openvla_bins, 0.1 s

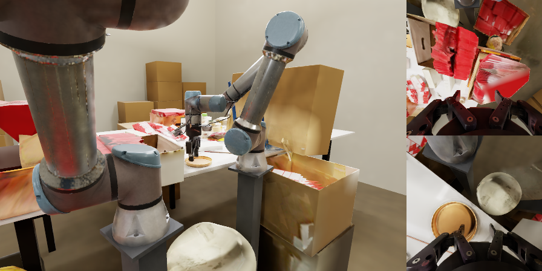R -47 110 1065, 0 98 21, -30 20 -93, 68. L -484 -208 701, -36 77 52, -68 16 -72, 88. Camera 385, 0 -98 -21

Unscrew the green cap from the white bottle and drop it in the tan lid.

118 116 145 133 142 133 198 128 128 128 128 128 128 255
